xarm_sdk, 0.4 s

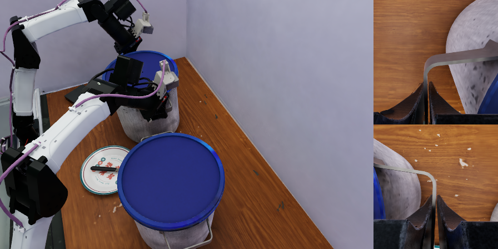R 479 28 202, 79 8 -61, 6 -100 -6, 3. L 463 344 204, 49 -1 -87, 2 -100 2, 3. Camera 319 -508 786, 26 60 -75, 92 -40 0
right.set_servo_cartesian([479.4, 28.0, 201.6, -174.8, -52.4, -0.5])
right.set_gripper_position(31)
left.set_servo_cartesian([462.6, 344.2, 204.3, 178.6, -29.6, 1.7])
left.set_gripper_position(26)

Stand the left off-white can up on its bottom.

right.set_servo_cartesian([480.5, 24.9, 201.2, -175.1, -52.9, -1.2])
right.set_gripper_position(0)
left.set_servo_cartesian([464.1, 340.2, 201.6, 177.0, -28.6, 3.1])
left.set_gripper_position(0)
